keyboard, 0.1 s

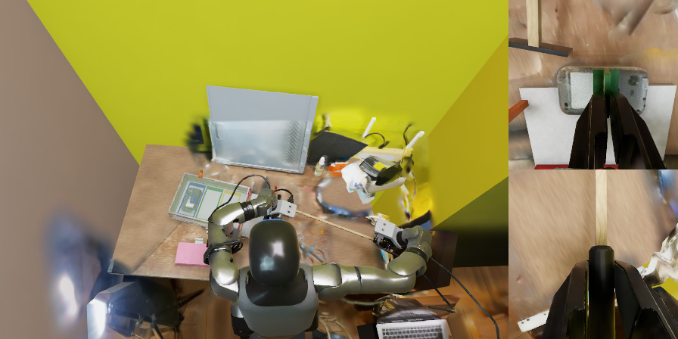R 410 1058 315, -39 90 19, 44 1 90, 18. L 55 1095 421, 21 98 -7, -28 -1 -96, 4. Camera 1156, -2 87 50, 100 2 0

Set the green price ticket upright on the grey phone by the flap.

R> x18 L> d5 s1 x4
